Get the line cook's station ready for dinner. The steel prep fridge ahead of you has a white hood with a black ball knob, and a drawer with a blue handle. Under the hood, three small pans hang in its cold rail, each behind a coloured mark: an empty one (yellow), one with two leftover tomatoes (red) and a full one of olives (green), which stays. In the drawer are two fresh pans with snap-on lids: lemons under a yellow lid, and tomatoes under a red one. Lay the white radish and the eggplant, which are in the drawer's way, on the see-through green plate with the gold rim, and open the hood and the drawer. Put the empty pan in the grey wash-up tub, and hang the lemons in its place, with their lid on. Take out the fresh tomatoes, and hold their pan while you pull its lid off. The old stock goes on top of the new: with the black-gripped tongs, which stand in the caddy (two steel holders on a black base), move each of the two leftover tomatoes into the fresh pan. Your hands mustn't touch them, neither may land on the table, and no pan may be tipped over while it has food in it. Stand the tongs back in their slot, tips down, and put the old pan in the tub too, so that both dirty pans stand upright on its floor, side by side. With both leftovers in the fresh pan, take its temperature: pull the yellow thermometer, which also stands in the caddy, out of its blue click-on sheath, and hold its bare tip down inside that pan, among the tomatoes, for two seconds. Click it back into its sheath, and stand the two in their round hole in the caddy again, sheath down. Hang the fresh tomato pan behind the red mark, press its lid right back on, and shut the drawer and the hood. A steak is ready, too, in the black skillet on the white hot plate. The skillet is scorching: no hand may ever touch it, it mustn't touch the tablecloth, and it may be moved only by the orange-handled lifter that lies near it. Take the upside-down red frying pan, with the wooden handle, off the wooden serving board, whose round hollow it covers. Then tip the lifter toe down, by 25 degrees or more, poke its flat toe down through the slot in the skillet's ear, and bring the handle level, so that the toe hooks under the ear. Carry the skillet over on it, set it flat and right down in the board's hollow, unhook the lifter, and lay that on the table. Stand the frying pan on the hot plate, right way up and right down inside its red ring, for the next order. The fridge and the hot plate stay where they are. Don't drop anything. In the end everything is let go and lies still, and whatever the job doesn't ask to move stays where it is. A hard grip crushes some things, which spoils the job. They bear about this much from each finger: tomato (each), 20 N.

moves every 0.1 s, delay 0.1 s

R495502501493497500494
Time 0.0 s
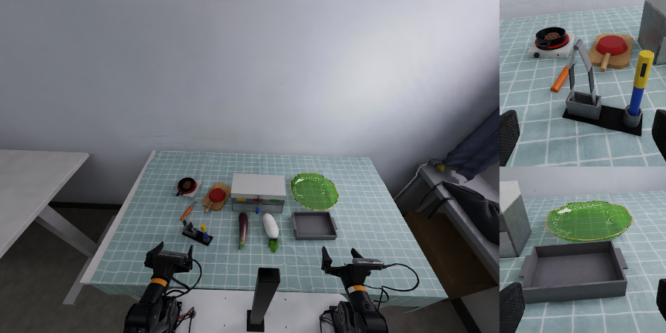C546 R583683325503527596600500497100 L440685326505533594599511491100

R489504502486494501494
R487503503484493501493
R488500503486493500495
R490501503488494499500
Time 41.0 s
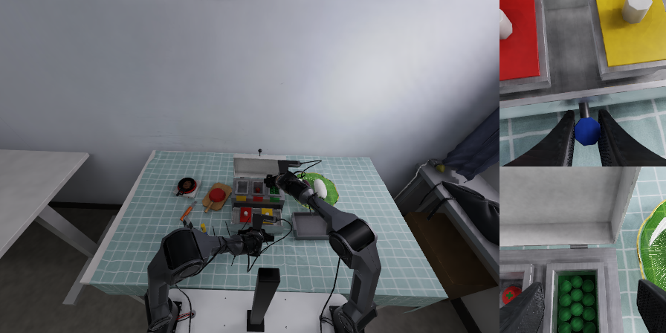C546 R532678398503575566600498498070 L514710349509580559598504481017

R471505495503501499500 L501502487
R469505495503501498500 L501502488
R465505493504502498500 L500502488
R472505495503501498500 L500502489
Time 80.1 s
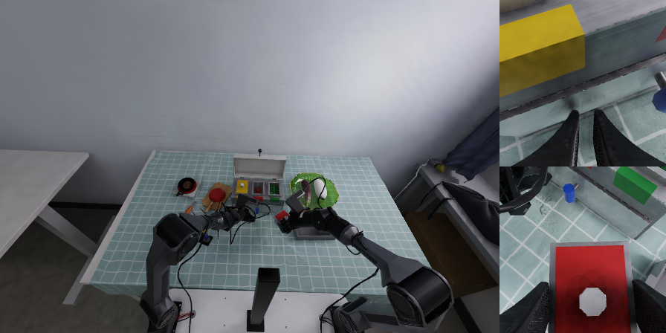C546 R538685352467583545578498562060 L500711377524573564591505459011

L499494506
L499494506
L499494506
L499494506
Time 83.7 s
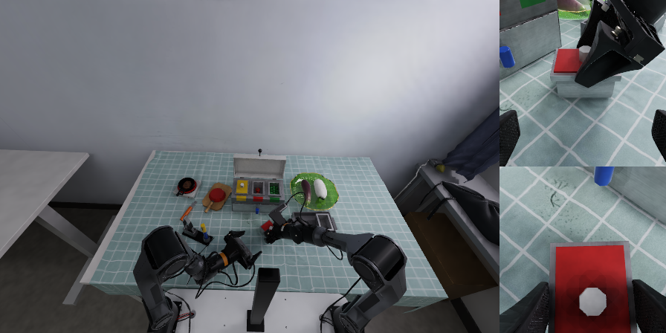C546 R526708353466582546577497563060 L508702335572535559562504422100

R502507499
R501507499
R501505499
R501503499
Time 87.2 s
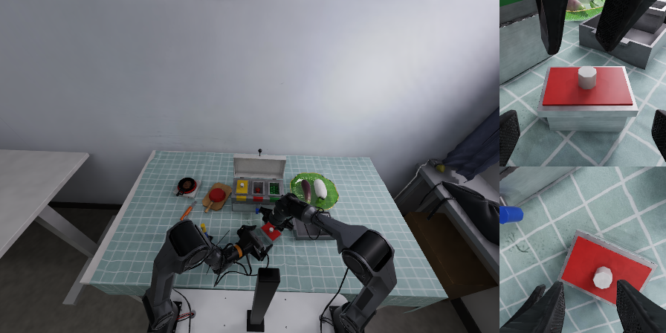C546 R525696354489598517585518451039 L522708345573535559561504421100

R506500497490517500500 L513509511
R506500498489518500500 L511508511
R506500498491515500500 L509507509
R506500497490516500500 L507506507
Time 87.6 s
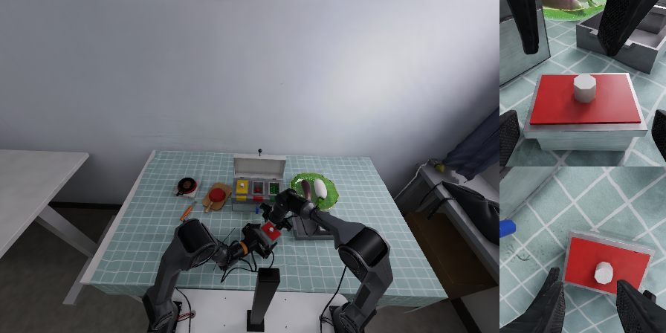C546 R525696355489599512575516436039 L526710348573535558561504421100

R506499497489519501500 L506505507
R505502497490515500500 L505504505
R505506496493509499500 L503503504
R504509496495504498500 L502503503
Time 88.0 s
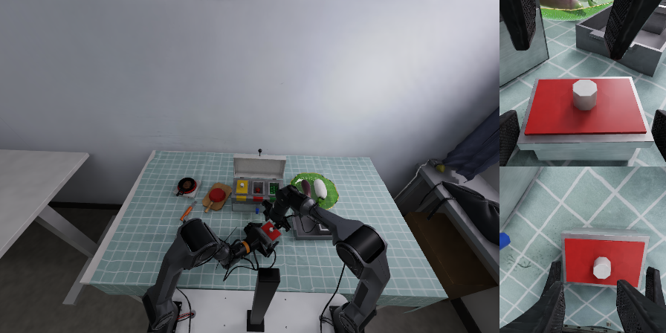C546 R526696355488599506565513425039 L527711349573535558561504421100

R504510497496502497500 L502503503
R504510497496502497500 L502503503
R504507497496502497500 L502503503
R504504497497502498500 L501502502
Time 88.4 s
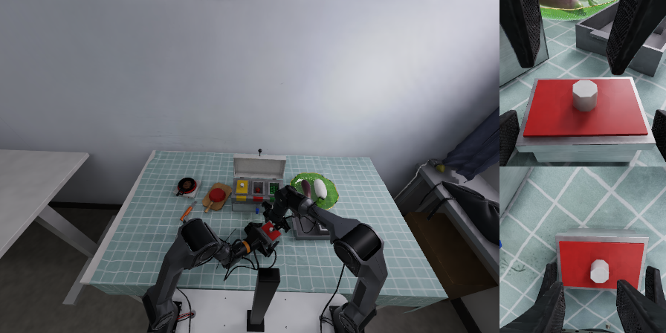C546 R526698355489599504565510424039 L528712349573535558561504421100

R504502497498501498500 L500501502500500500494
R503501498 L500501501500500500494
R503502497498501498500 L500500501500500500487
R503501498 L500500500500500500487
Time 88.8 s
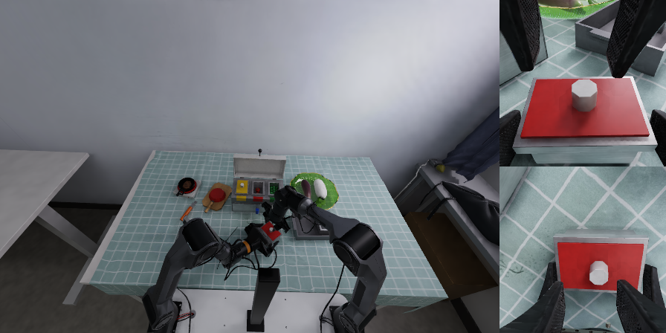C546 R526698354489599504564510424039 L528712349573536558561504421089

R502501498 L500500500500500500487
R502500499 L500500500500500500487
L500500500500500500494
L500500500500500500494
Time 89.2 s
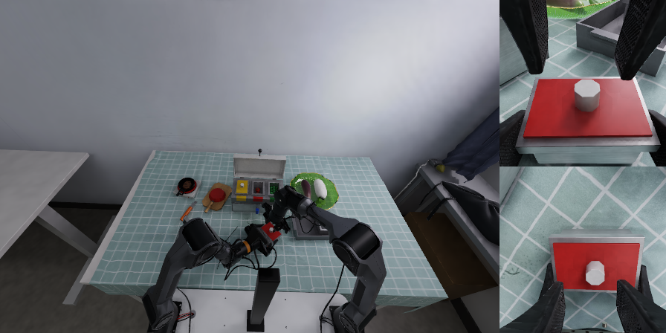C546 R526699354490600502564508423039 L528712350573536558561504421084

L500500500500500500494
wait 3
R502506499498500499500
R505510499496501497500
R504513499496501498500
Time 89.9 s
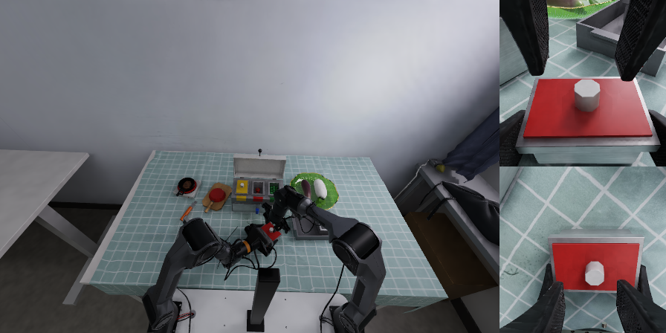C546 R526700353491600500564506423039 L528712350573536558561504421084

R502512499
R500511499
R499510499
R499511499
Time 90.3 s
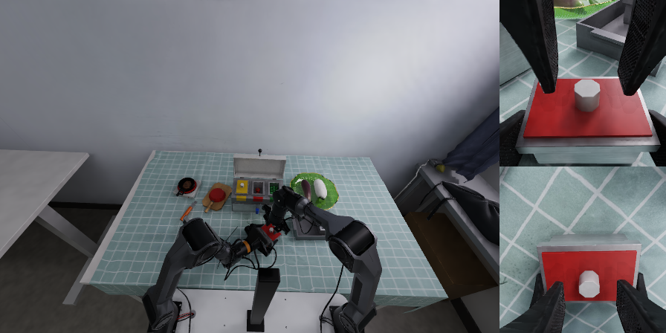C546 R527703353493600498564503423039 L528712350573536558561504421084

R499512498
R499510498
R499508498
R499506498
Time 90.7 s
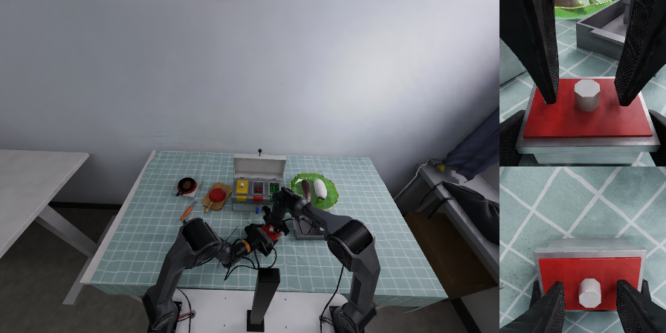C546 R527705353493600498563503423039 L528712350573536558561504421084

R499505498
R499505497
R499504497
R500504497
R499504497500499500494
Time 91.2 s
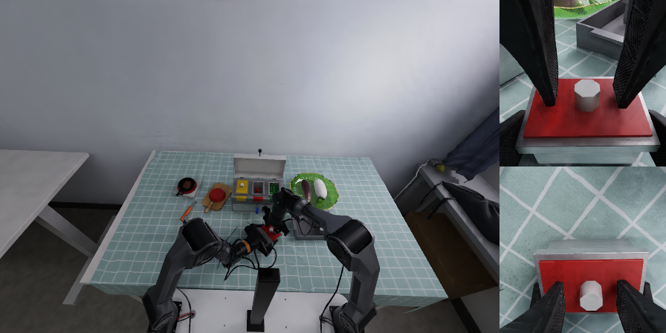C546 R527706353493600498563503423039 L528712350573536558561504421084

R499503498500499500494
R499501499500500500487
R500501499500500500487
R500500499500500500487
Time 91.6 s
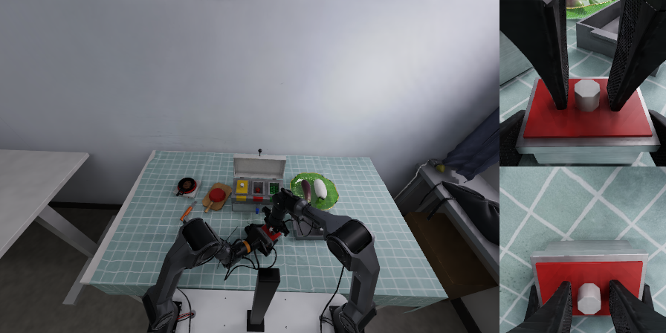C546 R527707353493600498563503423022 L528712350573536558561504421084

R500500499500500500487
R500500499500500500489
R500500499500500500491
R500500499500500500494
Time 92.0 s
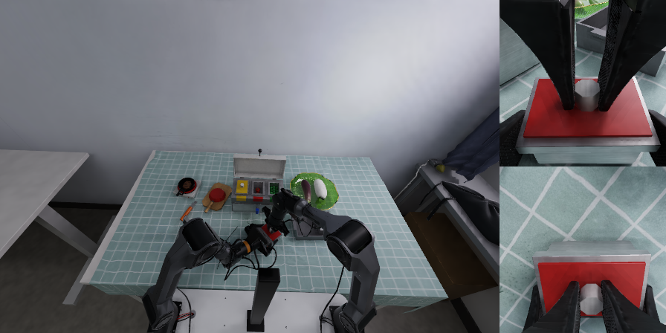C546 R527707354493600499563504423016 L528712350573536558561504421084

R500500499499500500494
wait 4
R500498500
R499496501501500500490
R499494501
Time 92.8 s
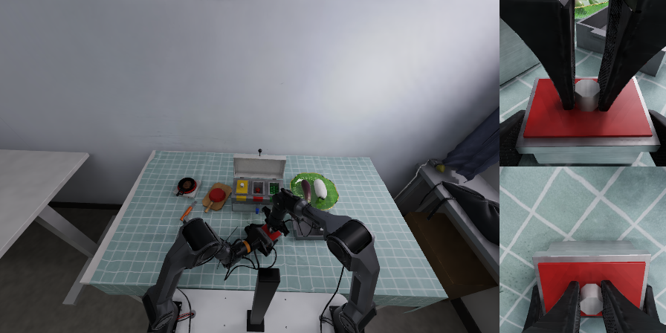C546 R527707354493600499563504423016 L528712350573536558561504421084

R499492501
R499482500
R500471499500500500490
R508470490
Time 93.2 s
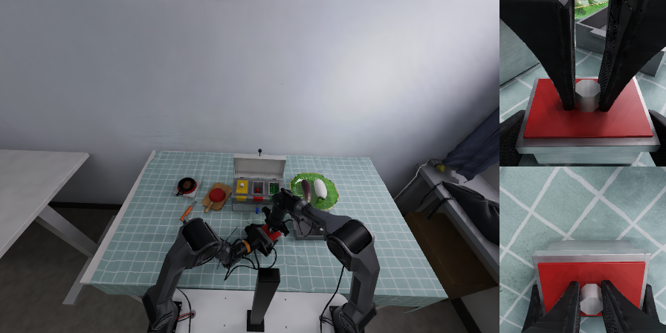C546 R528706353494600498563502423016 L529711349574535558560504420084

R514470482503499502490 L498502501
R518471474504499504490 L497505500
R521476469504499504490 L495504503
R520482472506499505490 L497500502500499500516
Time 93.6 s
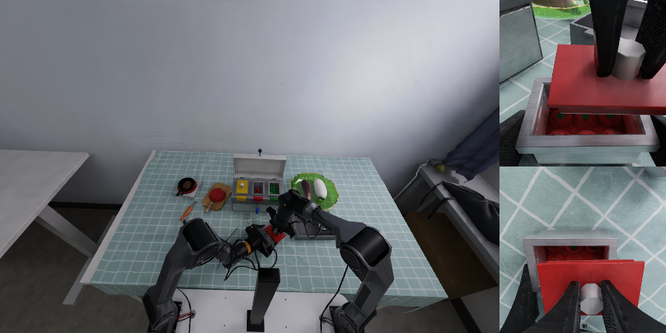C546 R533698345492600500563505423016 L529712349574536557560504420084

R518483475508499506490 L497500502500499500516
R517490479508499506490 L499499501500499500510
R518498480507499505490
R516512487504500503490 L492495490
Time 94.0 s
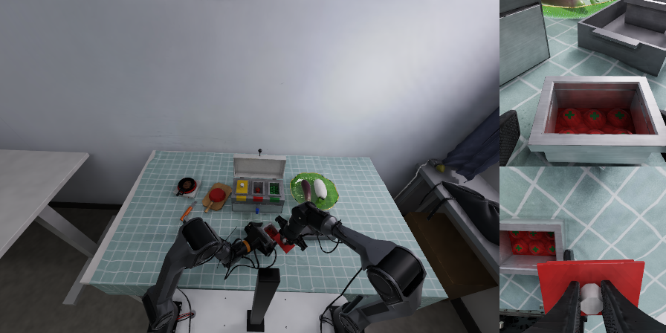C546 R539696334488599505564511424016 L528712350573536558562504421100

R513521493502500501490 L484491482
R509527501499501499490 L477486478
R506530505497501498490 L477481479
R503526507 L479470484504502496500
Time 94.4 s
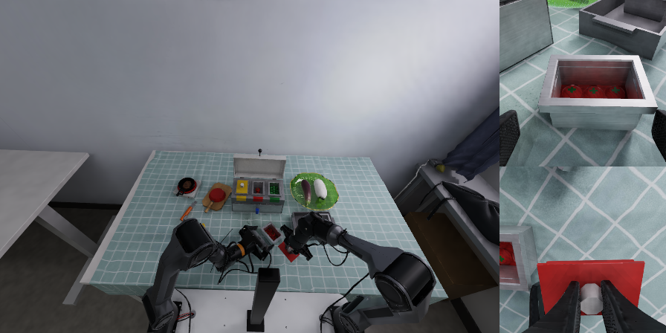C546 R543704331490599502564508423016 L520711344572539558562503421100

R501520506 L480461489505503494500
R500516506 L481456492505504492500
R500510506 L489467494503504493500
R500508506 L489469493504504494494
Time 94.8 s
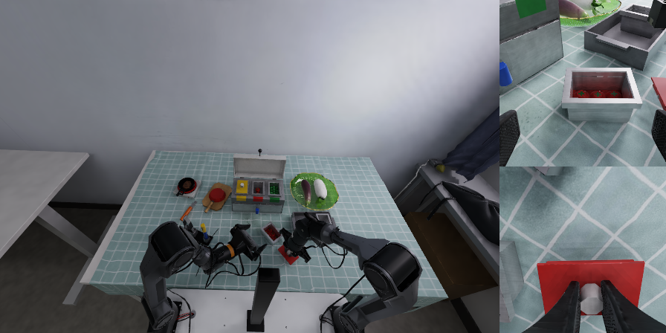C546 R543711331490600501564507423016 L512699343574532559561503421100

R500507505 L485467492505503494494
R500508505 L480463490506503494487
R500506505 L487473492504503496487
R500504505 L484476493504502497487
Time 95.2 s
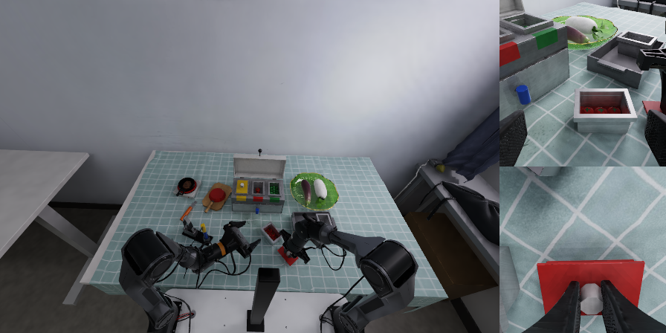C546 R543713331490600501564507423016 L507689341577524559560504420083

R500503505 L478476494505500497487
R500503505 L471472494506499497487
R501503505 L480480494504500498487
R501502504 L478484495503498499488
